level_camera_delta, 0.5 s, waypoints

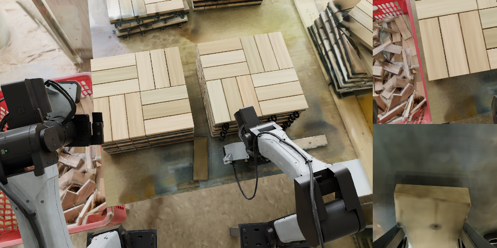R 232 894 231, 24 97 9, -18 -5 98, 45. L -248 599 220, -2 88 47, 100 1 3, 98. Camera 1294, 0 94 35, 100 0 0

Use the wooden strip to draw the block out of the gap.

R505506484494499496455 L500500500500500500501
